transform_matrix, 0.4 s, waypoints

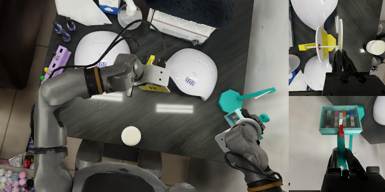R 229 -344 220, 37 -62 -69, 76 63 -17, 18. L 295 -23 128, -1 -33 -94, -100 -1 1, 3. Camera 146 30 859, 15 -9 -99, 17 -98 11
right matrix: -0.542 0.756 0.366 0.229 0.465 0.633 -0.619 -0.344 -0.700 -0.166 -0.694 0.220; gripper: 0.018
left matrix: 0.012 -1.000 -0.006 0.295 -0.942 -0.009 -0.335 -0.023 0.334 0.010 -0.942 0.128; gripper: 0.003

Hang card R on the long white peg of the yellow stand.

right matrix: -0.542 0.756 0.366 0.229 0.465 0.633 -0.619 -0.344 -0.700 -0.165 -0.695 0.220; gripper: 0.000
left matrix: 0.016 -1.000 -0.005 0.298 -0.942 -0.014 -0.335 -0.023 0.335 0.010 -0.942 0.128; gripper: 0.000
